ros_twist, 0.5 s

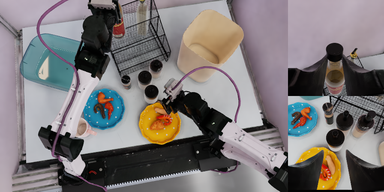R 242 -96 173, 69 59 -43, 65 -76 0, 49. L 534 43 434, 96 -26 7, -26 -97 0, 31. Camera 25 17 1046, 26 -4 -97, -17 -99 -1

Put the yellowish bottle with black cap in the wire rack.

right_twist: {linear: {x: 0.000, y: 0.000, z: 0.000}, angular: {x: 0.00, y: 0.00, z: 0.00}}
right_gripper: {position: 0.048}
left_twist: {linear: {x: 0.085, y: -0.012, z: 0.004}, angular: {x: -0.02, y: -0.04, z: 0.14}}
left_gripper: {position: 0.000}
